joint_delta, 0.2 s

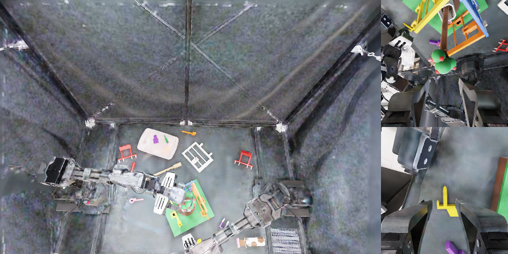R joints 32 32 -12 -1 68 7, -257 -49 52, -1 2 -100, 91 41 -1, 31. L joints -6 -7 0 -4 56 10, -69 13 325, -15 -62 -77, 96 -28 3, 47. Camera -197 -1 1249, 44 -2 -90, 2 -100 3

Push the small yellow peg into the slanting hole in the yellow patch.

R499500506499499499499 L502503501497498507501
